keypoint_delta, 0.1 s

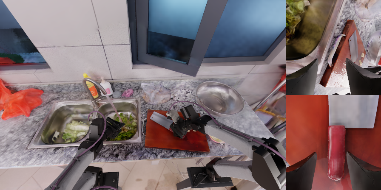R 213 737 336, -44 85 29, 58 2 81, 53. L -143 694 348, 32 55 77, 48 -80 37, 49. Camera 802, -1 75 67, 100 1 0

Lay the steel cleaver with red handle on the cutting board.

R520445501497495511492493504 L500500500503497501498504498
